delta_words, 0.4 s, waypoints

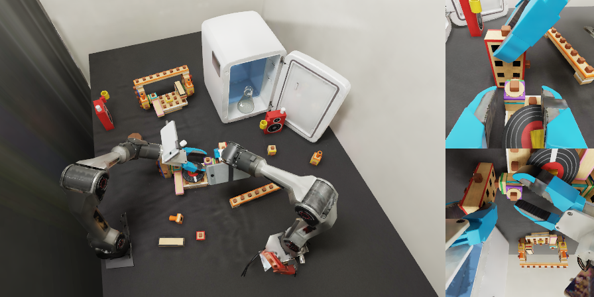R 22 924 536, -9 87 49, -98 0 -17, 41. L -60 950 498, 86 50 12, 16 -3 -99, 59. Camera 1030, 1 86 51, 100 -1 0

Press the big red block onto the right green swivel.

R right 0 close 41 L right 18 down 10 away 11 tipaway 1 open 1
